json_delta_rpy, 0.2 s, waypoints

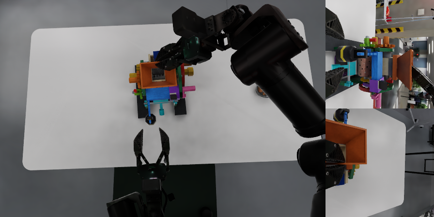R 526 3 254, -4 71 -71, 100 6 1, 4. L 335 37 137, 96 5 -26, 5 -100 0, 55. Camera 284 -8 867, 17 1 -99, -3 -100 -1

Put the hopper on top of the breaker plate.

{"right": {"position": {"x": 3.9, "y": 0.3, "z": 0.0}, "rotation": {"roll": 0.0, "pitch": 0.0, "yaw": 0.1}, "grip": 0.00}, "left": {"position": {"x": -0.2, "y": 0.0, "z": -0.3}}}
